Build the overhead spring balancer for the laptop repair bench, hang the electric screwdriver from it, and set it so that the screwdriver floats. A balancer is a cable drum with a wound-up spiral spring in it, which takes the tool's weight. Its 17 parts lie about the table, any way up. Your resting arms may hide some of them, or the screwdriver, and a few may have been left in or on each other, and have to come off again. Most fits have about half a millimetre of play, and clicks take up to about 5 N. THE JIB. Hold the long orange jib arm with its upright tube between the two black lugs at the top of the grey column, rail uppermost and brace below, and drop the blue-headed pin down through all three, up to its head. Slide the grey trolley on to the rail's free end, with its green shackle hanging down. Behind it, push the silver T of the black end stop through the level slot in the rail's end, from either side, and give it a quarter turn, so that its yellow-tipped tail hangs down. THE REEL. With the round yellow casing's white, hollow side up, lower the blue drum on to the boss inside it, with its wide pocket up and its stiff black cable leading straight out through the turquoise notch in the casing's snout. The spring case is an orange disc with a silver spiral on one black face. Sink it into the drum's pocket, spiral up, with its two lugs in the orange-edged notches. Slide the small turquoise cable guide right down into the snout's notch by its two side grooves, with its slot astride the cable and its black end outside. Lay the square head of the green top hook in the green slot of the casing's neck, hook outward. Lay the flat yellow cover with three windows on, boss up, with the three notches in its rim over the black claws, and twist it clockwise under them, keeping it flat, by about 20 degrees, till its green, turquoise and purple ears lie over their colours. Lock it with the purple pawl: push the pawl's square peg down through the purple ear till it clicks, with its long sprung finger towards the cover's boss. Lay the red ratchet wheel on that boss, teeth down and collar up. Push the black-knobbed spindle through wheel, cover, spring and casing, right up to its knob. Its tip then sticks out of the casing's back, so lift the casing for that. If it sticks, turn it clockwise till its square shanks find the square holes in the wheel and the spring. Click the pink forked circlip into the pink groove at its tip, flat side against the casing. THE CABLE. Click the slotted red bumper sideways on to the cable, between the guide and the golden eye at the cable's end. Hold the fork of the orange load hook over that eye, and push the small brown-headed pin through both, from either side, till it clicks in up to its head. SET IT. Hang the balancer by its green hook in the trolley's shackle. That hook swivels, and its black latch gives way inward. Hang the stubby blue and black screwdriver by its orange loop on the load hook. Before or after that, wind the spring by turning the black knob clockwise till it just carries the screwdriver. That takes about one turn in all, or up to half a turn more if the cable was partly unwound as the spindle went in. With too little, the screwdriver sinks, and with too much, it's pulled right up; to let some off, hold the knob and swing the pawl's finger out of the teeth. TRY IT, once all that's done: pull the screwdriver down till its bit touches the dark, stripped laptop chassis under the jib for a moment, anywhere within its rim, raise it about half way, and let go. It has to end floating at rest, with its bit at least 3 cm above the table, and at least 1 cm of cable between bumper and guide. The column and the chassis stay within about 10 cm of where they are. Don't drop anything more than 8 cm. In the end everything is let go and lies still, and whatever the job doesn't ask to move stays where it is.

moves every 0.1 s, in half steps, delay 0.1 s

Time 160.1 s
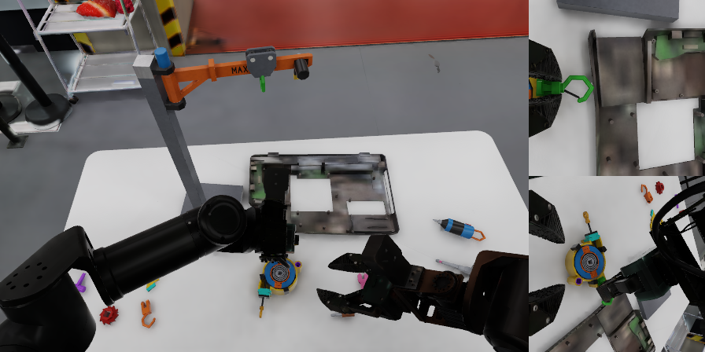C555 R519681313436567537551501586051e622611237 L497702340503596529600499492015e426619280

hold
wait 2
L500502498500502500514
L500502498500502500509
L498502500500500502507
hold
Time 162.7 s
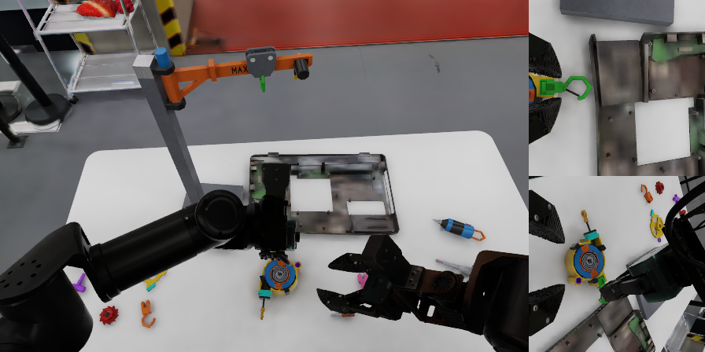C555 R519681313436567537551501586051e622611237 L497697339502596529600500492028e425617281

L500472500500500498515
L500482502500500500510
L502494500
hold
hold
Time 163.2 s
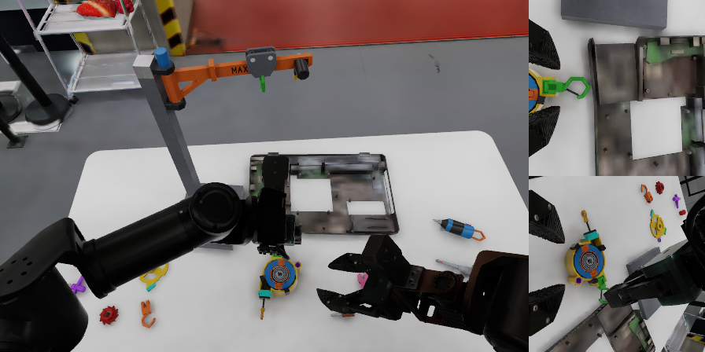C555 R519681313436567537551501586051e622611237 L497693339503596529600500492045e424616281

hold
L500502498e498504498
L502504494500502496500e492512492
L505506488498502490500e483524483
L499506484497500484500e473532473
L491506486499500482500e466540464
L479506487501500482500e460546454
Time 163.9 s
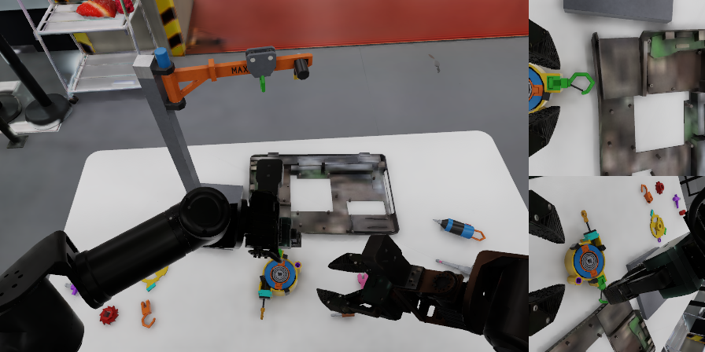C555 R519681313436567537551501586051e622611237 L497693338511595528599492490045e420621277

L467506486501498480500e457548446
L446506491503494482500e451548436
L424508492505492486500e449544430
L406510492506492490500e446538423
L386512491508490496500e446532417
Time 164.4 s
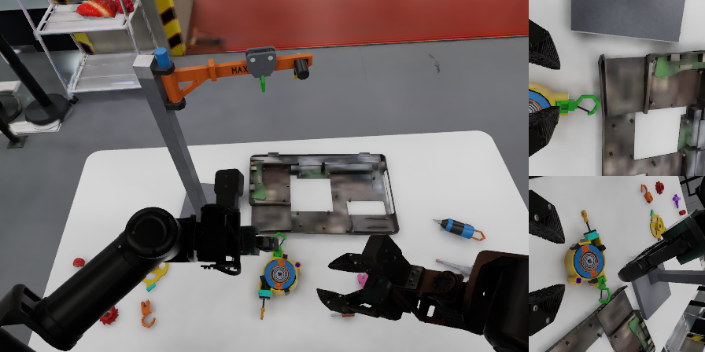C555 R519681313436567537551501586051e622611237 L485694336524592532597478492045e409631262

L370514488508490500500e446524415
L361512481508492506500e448514415
L353510479507492512500e450504420
L357504475507492514500e452498424
L361502471507494516500e455492428
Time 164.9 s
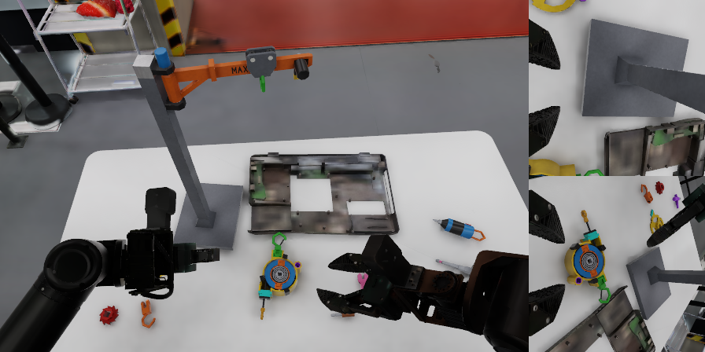C555 R519681313436567537551501586051e622611237 L451696332517590541598483496045e396635243

L373498470507496518500e461488436
L387496471505498518500e468486446
L409494474501498516500e476486459
L433494481501498512500e481488471
L463496488502500508500e489492481
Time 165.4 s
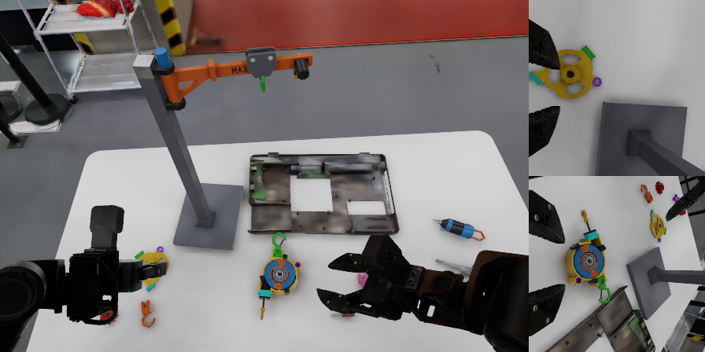C555 R519681313436567537551501586051e622611237 L424695326503589545600497498045e388632229

L484500493e496496492
L494500496
L496500498
hold
hold
